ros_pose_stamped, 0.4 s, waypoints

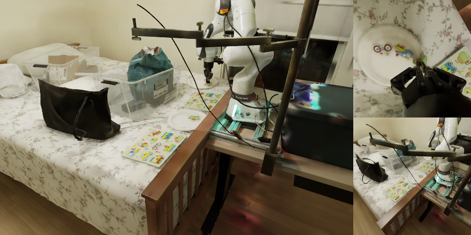R 368 -461 65, -4 -1 -100, -69 72 2, 12. Camera -228 1201 718, 41 -77 -49, -88 -47 0
pose: {position: {x: 0.3682, y: -0.4614, z: 0.0647}, orientation: {x: 0.373, y: -0.928, z: -0.003, w: 0.018}}
gripper: {position: 0.0121}

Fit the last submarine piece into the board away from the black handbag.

pose: {position: {x: 0.2639, y: -0.3578, z: 0.0724}, orientation: {x: 0.647, y: -0.762, z: -0.018, w: 0.018}}
gripper: {position: 0.0003}
